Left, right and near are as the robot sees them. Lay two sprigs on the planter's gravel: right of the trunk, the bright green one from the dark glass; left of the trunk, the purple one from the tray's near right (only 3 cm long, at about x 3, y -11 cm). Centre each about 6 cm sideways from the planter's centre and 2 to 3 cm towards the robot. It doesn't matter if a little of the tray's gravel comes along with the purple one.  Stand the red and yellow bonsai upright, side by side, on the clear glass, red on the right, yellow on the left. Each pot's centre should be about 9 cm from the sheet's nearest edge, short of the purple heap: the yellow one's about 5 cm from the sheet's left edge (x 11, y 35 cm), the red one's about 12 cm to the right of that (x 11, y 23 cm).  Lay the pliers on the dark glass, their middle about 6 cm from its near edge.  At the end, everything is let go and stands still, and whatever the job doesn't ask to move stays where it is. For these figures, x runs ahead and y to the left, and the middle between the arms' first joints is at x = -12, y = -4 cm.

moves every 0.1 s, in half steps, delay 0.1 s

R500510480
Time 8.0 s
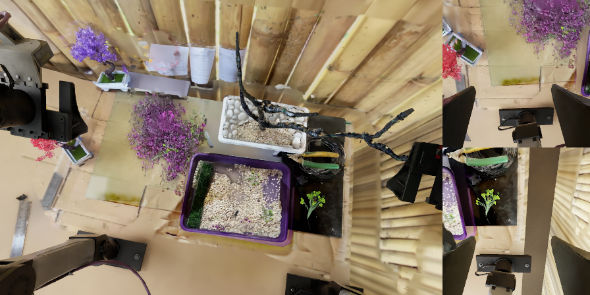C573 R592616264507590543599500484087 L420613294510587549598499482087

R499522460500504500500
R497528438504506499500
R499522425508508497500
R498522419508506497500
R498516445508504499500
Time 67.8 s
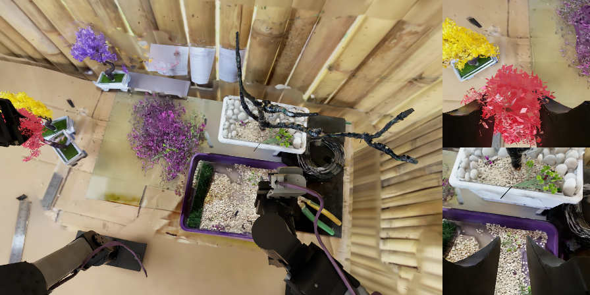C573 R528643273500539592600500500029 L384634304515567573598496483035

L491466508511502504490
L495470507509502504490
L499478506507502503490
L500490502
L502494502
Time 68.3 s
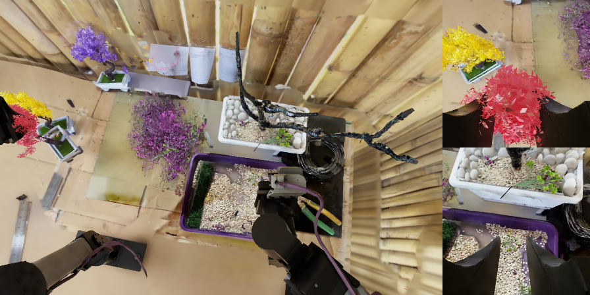C573 R528643273500539592600500500029 L383630304514565575598499482035

L500496500
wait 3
L519498494500494500490
L538500487500488500490
L561502477500478500490
L582512469497472496490
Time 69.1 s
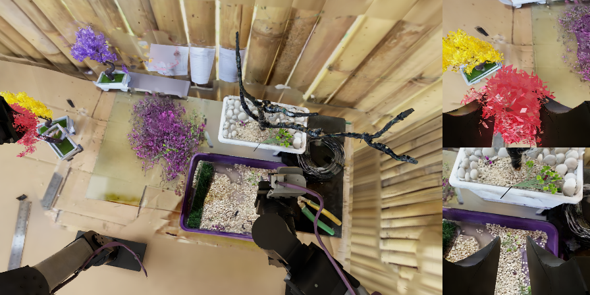C573 R528643273500539592600500500029 L386628304512563577599501484035

L585520464493466493490
L548526473491468494490
L540528474491464496490
L544530476491460497490
L563530468491460497490
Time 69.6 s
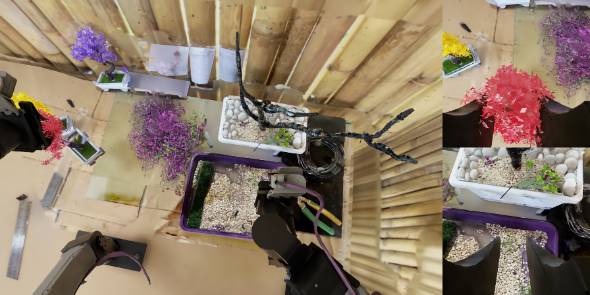C573 R528643273500539592600500500029 L403627299505562578600500494035

L534522476493462497490
L526524475494458499490
L533530472492454501490
L552530464492454501490
L524524475496458501490
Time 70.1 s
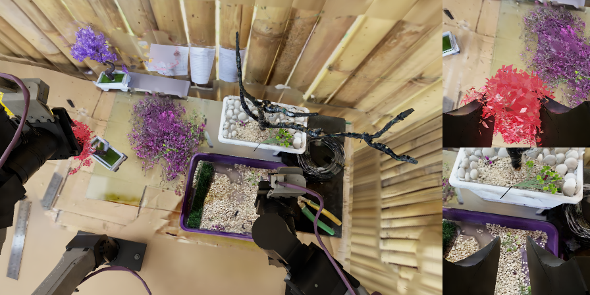C573 R528643273500539592600500500029 L419628295498564577600499504035

L515520479499452504490
L524520477501450506490
L542520474501452506490
L537522479507448505490
L530520484513448504490
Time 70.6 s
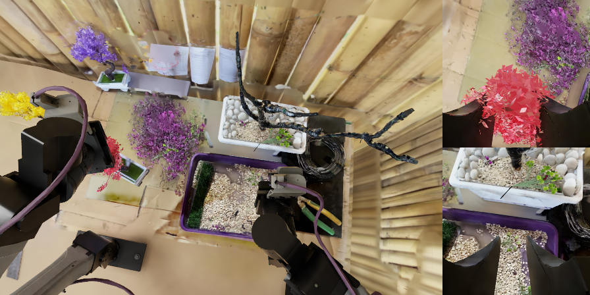C573 R528643273500539592600500500029 L432633287487570571599501517035

L513510494517454503490
L498516500519462503490
L488520500519470505490
L485532495514476510490
L482540493510480512490
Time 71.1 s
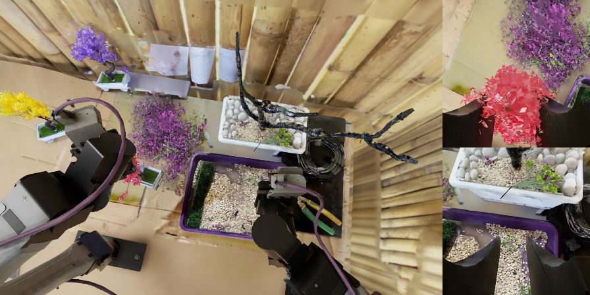C573 R528643273500539592600500500029 L439638284477569569594498533035

L483532495510484510490
L479528498510486512490
L480524500510488512490
L478522500510490512490
L478520500510492512490
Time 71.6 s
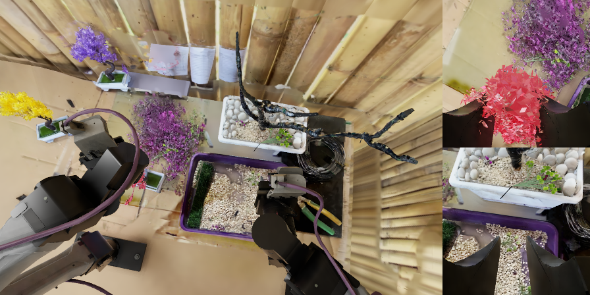C573 R528643273500539592600500500029 L439643282475569568593498537035

L477520498510492512490
L477518498510492512490
L478514500510492512490
L478508504510492512490
L478506504510492512490
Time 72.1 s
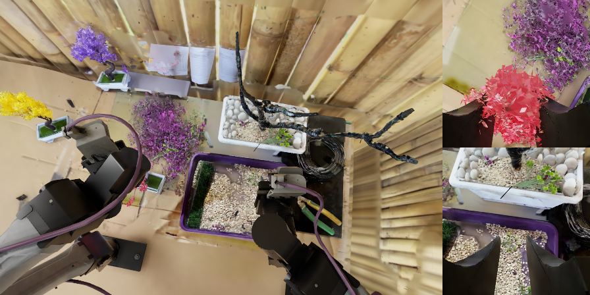C573 R528643273500539592600500500029 L439646281475569568593498537035

L478506504508492513490
L478506504508492513490
L481502506508494513490
L485498505508494511490
L487498504506496509490
